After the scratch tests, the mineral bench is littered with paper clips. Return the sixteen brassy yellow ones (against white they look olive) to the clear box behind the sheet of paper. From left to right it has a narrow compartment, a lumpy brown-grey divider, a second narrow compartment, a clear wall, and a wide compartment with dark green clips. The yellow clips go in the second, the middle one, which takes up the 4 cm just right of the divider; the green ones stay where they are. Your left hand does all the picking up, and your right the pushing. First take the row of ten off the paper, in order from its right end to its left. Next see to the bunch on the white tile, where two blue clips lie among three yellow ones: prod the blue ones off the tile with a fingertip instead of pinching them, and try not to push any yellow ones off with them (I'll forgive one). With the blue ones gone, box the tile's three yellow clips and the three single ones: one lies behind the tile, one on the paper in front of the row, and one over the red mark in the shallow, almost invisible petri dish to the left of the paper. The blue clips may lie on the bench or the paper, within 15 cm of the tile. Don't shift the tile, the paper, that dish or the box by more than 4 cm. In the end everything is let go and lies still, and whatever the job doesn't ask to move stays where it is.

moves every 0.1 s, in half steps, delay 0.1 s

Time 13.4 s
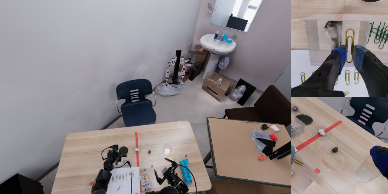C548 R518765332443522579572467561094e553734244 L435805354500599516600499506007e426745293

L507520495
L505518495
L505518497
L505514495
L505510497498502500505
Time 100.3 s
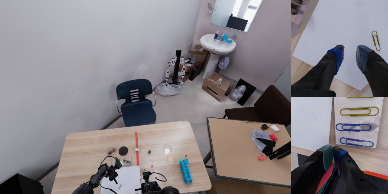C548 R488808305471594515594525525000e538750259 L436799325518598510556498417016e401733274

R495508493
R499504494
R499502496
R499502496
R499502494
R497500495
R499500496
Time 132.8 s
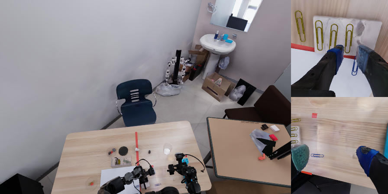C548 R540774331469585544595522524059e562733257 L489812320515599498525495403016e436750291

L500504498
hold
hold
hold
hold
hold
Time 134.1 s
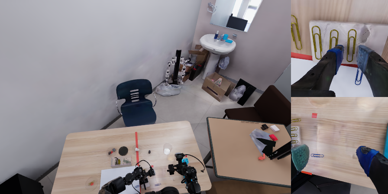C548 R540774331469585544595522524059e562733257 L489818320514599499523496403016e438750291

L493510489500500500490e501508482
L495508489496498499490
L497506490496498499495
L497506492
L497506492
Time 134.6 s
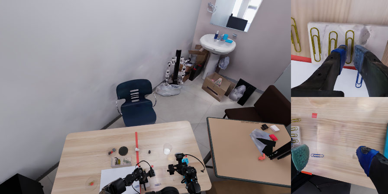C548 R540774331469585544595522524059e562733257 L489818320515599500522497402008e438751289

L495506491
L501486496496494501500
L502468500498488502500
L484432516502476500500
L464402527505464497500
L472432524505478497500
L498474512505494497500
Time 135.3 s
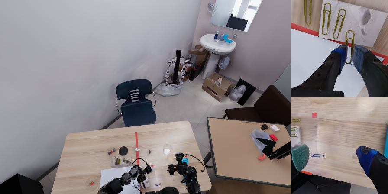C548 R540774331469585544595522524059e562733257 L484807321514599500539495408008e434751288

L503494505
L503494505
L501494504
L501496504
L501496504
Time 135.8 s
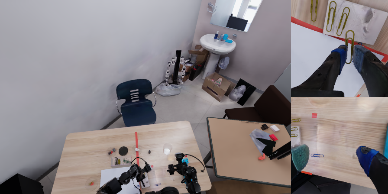C548 R540774331469585544595522524059e562733257 L483805321514599501540495409008e432750288

L501496504
hold
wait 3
L476500511500486500500
L451498521500470500500
L434498527502462500500
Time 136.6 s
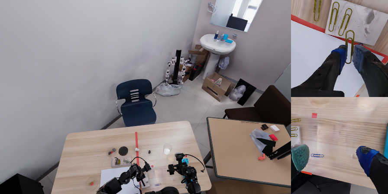C548 R540774331469585544595522524059e562733257 L483804322515599502543495410008e432750288

L436500523500462500500
L442500522500464500500e462486499
L440500524500464500500e462482501
L435496529502464502500
L438496528502462500500
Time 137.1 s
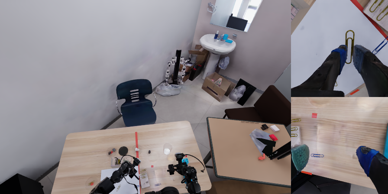C548 R540774331469585544595522524059e562733257 L467804329512599506570496429008e423748286

L437498530502462500500
L436500525500462500500
L438502528500462500500e475484503
L437502531500462500500e479484507
L440498542501464504500
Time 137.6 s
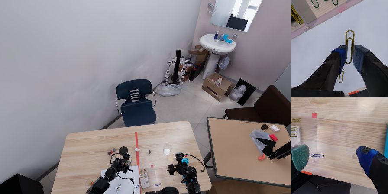C548 R540774331469585544595522524059e562733257 L451803337509599511591496459008e418745285

L447498543502462502500
L452496552502462500500
L462498553502464500500
L479498537502476500500
L482506528500478500500
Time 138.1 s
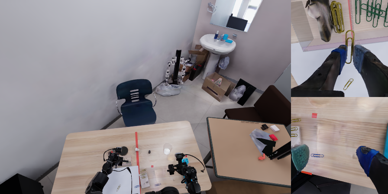C548 R540774331469585544595522524059e562733257 L439803348503599514599499488008e419743290

L482512530500476500500e511490524
L481510532502476500500e511490526
L483508518500488502500
L495516503
L498518500
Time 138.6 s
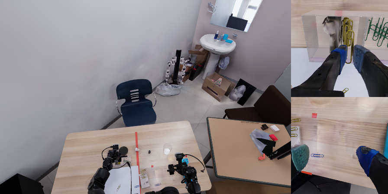C548 R540774331469585544595522524059e562733257 L436805354501599515600499504008e422742295

L500518498
L500518498
L500518498
L500518498
L500514498
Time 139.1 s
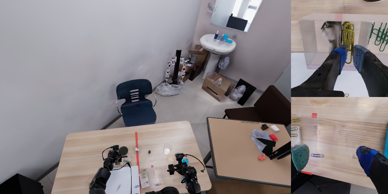C548 R540774331469585544595522524059e562733257 L436808355501599515600499504008e423742295

L500510498500500500505
L500508498500500500505
L501508496
L501506496
L501504496
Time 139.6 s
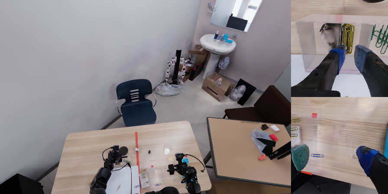C548 R540774331469585544595522524059e562733257 L436810355500599515600499504011e424743296

L501504496
L501504496
L501504496
hold
hold
hold
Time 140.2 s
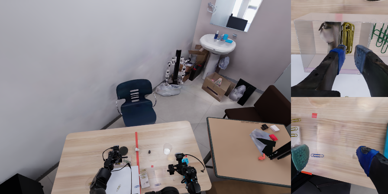C548 R540774331469585544595522524059e562733257 L436810354501599515600499504011e424743295

hold
L502472498500500500506
L505442497500502500506
L523452491502518498500
L541478484502534498500
L552496473500542500500
L553502469498542500500
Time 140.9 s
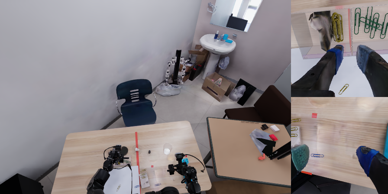C548 R540774331469585544595522524059e562733257 L442803351504599514599498489017e420742294

L550502473500542500500
L548502472500540500500
L551502471500540500500
L552502473500542500500
L555504471498542500500e503496510
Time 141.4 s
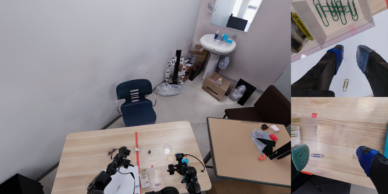C548 R540774331469585544595522524059e562733257 L454804344509599512589497454017e421743292

L553504471498540500500e504494513
L549502479502542500500
L551502481502542498500
L552506477502540498500
L549508479502540500500
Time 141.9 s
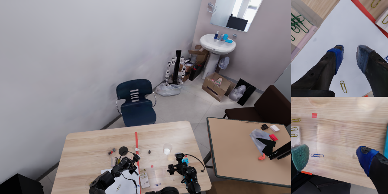C548 R540774331469585544595522524059e562733257 L467806335513599505566496425017e424743294

L552510477500542500500
L551512479500540500500
L541514484502536500500
L532512486502530500500
L526508489502524502500
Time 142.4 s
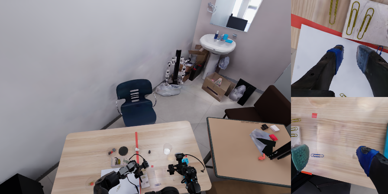C548 R540774331469585544595522524059e562733257 L480810328515599500536495407017e429745296

L514502498502514502500e520512491
L514502500502512500500e518514488
L513506494498510500500
L513506494500510500500
L510504497502510500500
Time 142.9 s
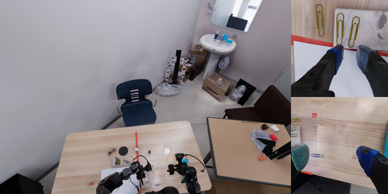C548 R540774331469585544595522524059e562733257 L484811326514599498522495403017e434746296

L511506495500510500500
L513504496500510500500e515508494
L513504496502510500500e515508492
L509502495
hold
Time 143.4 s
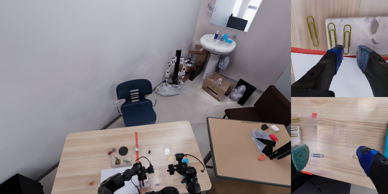C548 R540774331469585544595522524059e562733257 L487813324514599497513495401017e436747295

L499498504
L499498504
L499498504
L499498504
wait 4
L500516500
L498534500
L497532495
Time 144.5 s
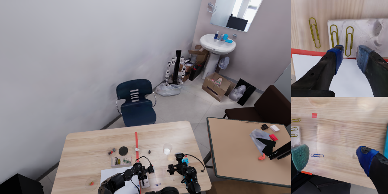C548 R540774331469585544595522524059e562733257 L487814326515599499513497401017e437748295

L497522492
L499516492
L496516487
L496512487498502502489
L497506490498500502489
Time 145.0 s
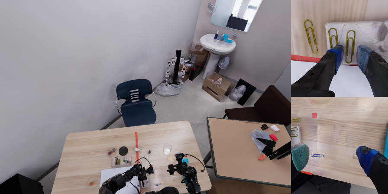C548 R540774331469585544595522524059e562733257 L487818325515599499514497401014e438748294

L497506492
L499506492
L497506492
L497506492
L501488496498496500500
L502470498498490500500
L484432510500478498500e473502488
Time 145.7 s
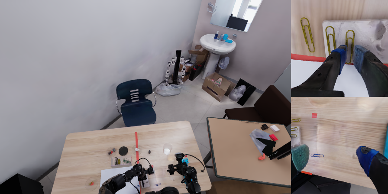C548 R540774331469585544595522524059e562733257 L487817324514599497515495401008e437748294

L462404523502464498500e453496487
L471436520504476499500
L496474512505496497500
L505492505
L503496505
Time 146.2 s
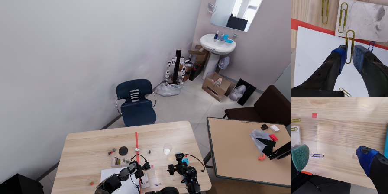C548 R540774331469585544595522524059e562733257 L481805326514599500531495405008e432748292

L501496504
L499496504
L502496502
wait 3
L477498509500482500500
L453498516500466500500
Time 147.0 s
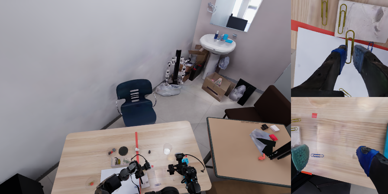C548 R540774331469585544595522524059e562733257 L481805326515599500533495406008e431748292

L437500519502460502500
L439500516500460500500
L443498516500460498500e463488491
L439498518502460500500e463484493
L436496523504462503500
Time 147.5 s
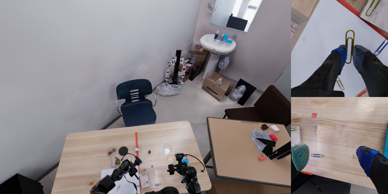C548 R540774331469585544595522524059e562733257 L467804331514599505563495423008e423747288

L443496520502462500500
L442496522502460500500
L441500518500460500500
L442500524500458500500
L440500526500458502500
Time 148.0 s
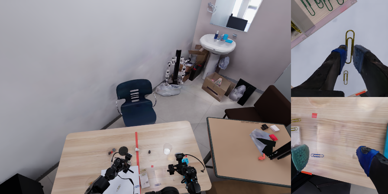C548 R540774331469585544595522524059e562733257 L453803337511599511586497448008e418744287

L447500533500458502500e490486513
L450500539500458502500e495486520
L453496550501460504500
L461500549500462502500
L481498534502476500500
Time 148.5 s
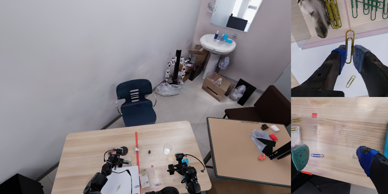C548 R540774331469585544595522524059e562733257 L440803346504599513598498482008e417742290

L484506528502478500500
L484512528500474500500
L484510530500474500500
L489506519500484500500
L495512505
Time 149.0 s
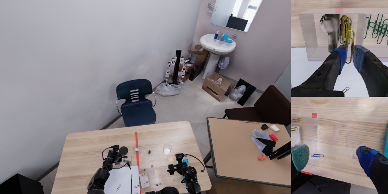C548 R540774331469585544595522524059e562733257 L436805353501599514600498502008e421742294

L498518500
L500518500
L500516500
L500516498
L500516498
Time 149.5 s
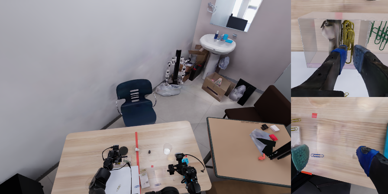C548 R540774331469585544595522524059e562733257 L436808354501599515600499504008e423742295

L502514498
L500510498500500500505
L500508498500500500505
L501506496
L501506496
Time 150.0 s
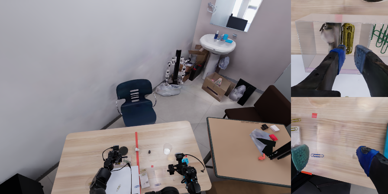C548 R540774331469585544595522524059e562733257 L436810355501599515600499504011e424743296

L500504498
L502504498
hold
hold
hold
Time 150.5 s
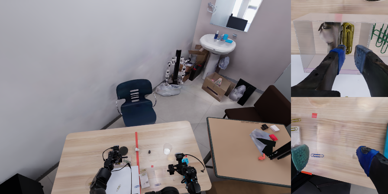C548 R540774331469585544595522524059e562733257 L436810354501599515600499504011e424743295

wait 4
L502470498500500500506
L503442496500500500506
L521452495502518500500
L538478487502534500500
L549494479500540500500
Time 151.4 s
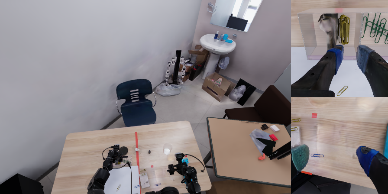C548 R540774331469585544595522524059e562733257 L439803353502599515600498497017e421742294

L552502473498540500500
L550504473498540500500
L550502475500540500500
L552502475500540500500
L552502473498540502500
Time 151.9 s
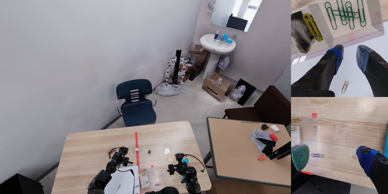C548 R540774331469585544595522524059e562733257 L451803347508599513593497463017e422743293

L552504473498540502500
L552506475498540500500e506494513
L550508477500540500500e508494515
L547506480502540502500
L551508479500540500500
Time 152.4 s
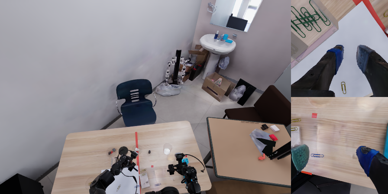C548 R540774331469585544595522524059e562733257 L464805340512599507575496434017e424743295

L551512481500540500500
L545516482500538502500
L541518480500538502500
L539516481500536502500
L532514486502530502500
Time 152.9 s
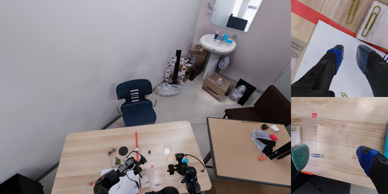C548 R540774331469585544595522524059e562733257 L478809334515599502547495412017e430744297

L525512491502524502500
L511506495500514502500
L508504497500512502500e515508494
L510504497502512502500e515510492
L518506490498510500500
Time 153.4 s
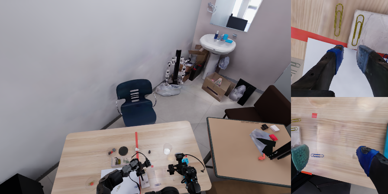C548 R540774331469585544595522524059e562733257 L483811332514599501531496405017e434745298

L511506493500510500500
L508506497502510502500
L509506493500512502500
L511506493500510500500
L502504498e509506493
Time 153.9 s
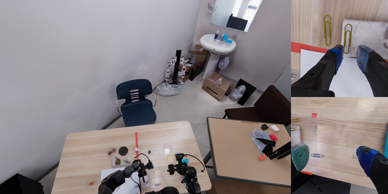C548 R540774331469585544595522524059e562733257 L487812330515599498523495403017e437746298

Le505506495
hold
hold
hold
L496516499
L496532499
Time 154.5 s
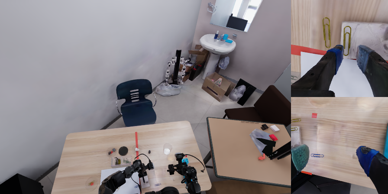C548 R540774331469585544595522524059e562733257 L487813330515599499521496402017e438746297

L496530497
L497520493
L497514493
L497514492
L497510492500502502489
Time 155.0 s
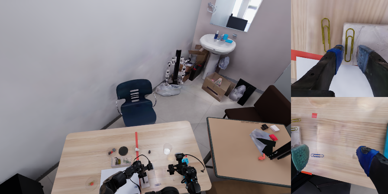C548 R540774331469585544595522524059e562733257 L486818330515599499522496403017e440747297

L499506496500502502489
L499506494
L499506494
L497506493
L497506493
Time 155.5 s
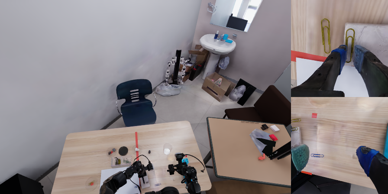C548 R540774331469585544595522524059e562733257 L486818330515599500522496402007e439747296

L499488496498496500500
L502470500498490500500
L482432510502476500500
L459404516504464499500
L470434514504478499500
L497476506503496496500
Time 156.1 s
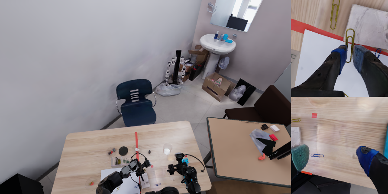C548 R540774331469585544595522524059e562733257 L481806331513599501538496408007e433746295

L506494501
L504496503
L504496503
L504496503
L504498503
L502498500
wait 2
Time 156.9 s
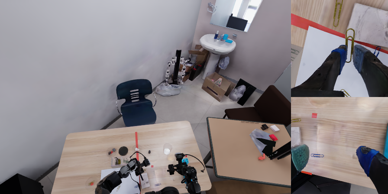C548 R540774331469585544595522524059e562733257 L481805331514599501539495408007e432746295

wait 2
L475500505500484500500
L452498509500468500500
L436500513502462502500
L440498510502462502500
L444498508500462500500
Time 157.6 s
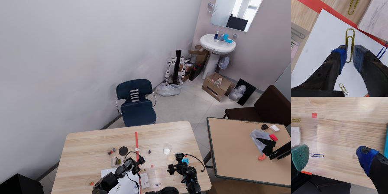C548 R540774331469585544595522524059e562733257 L472804333513599505557497418007e427746293

L442498510500464500500e461488488
L440498510500462500500e461484490
L439496514504464503500
L443496516504464501500
L443496516502462500500
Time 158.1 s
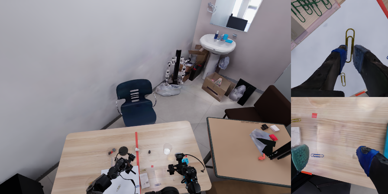C548 R540774331469585544595522524059e562733257 L459804336511599509579497438007e419744289

L441498518500462500500
L442498522500462500500
L443500530500462502500
L449500535502462502500
L457498546502460502500
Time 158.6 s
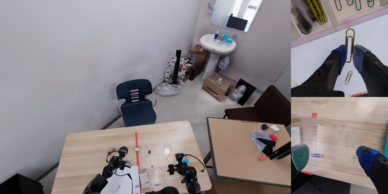C548 R540774331469585544595522524059e562733257 L444803342507599512595497470007e416743288

L464496552502462500500e510488532
L483496534502478500500e505488525
L480506525501480504500
L484514524500476500500
L482514526500476500500
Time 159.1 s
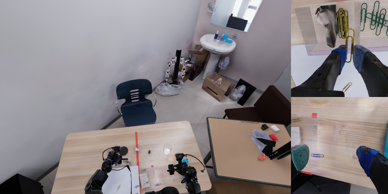C548 R540774331469585544595522524059e562733257 L438803350502599515600498493007e418741292

L487514518500486500500
L495516507
L500518500
L500516500
L500516500
